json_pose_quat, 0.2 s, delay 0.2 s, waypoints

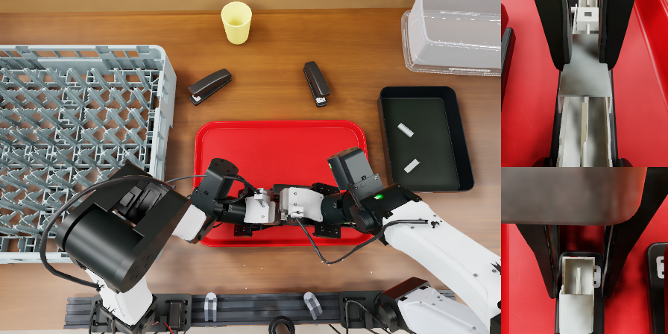R 187 -71 62, 4 57 -82, 100 -8 -1, 11. L 191 -32 17, -8 -88 -47, -100 9 0, 29. Camera 64 30 785, 31 0 -95, -2 -100 0
{"right": {"position": [0.187, -0.071, 0.062], "rotation": [0.208, -0.700, -0.648, -0.219], "gripper": 0.011}, "left": {"position": [0.191, -0.032, 0.017], "rotation": [0.380, 0.577, -0.634, 0.348], "gripper": 0.029}}

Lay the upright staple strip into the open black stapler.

{"right": {"position": [0.187, -0.073, 0.057], "rotation": [0.203, -0.708, -0.643, -0.211], "gripper": 0.005}, "left": {"position": [0.188, -0.031, 0.016], "rotation": [0.384, 0.575, -0.637, 0.342], "gripper": 0.000}}
